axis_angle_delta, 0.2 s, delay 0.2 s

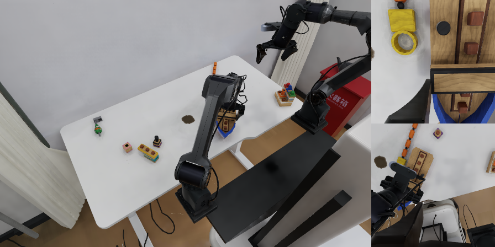R 221 -260 360, 18 3 -98, -32 -94 -9, 114. L 248 -86 86, 0 2 -100, -70 -72 -1, 95. Camera -257 508 932, 53 -37 -77, -57 -82 0

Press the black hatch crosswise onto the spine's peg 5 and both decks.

right position: 0.0 0.0 0.0; gripper: 11.5
left position: 0.1 0.0 -0.6; rotation: 0.48 0.86 -0.17 0.2; gripper: 5.4
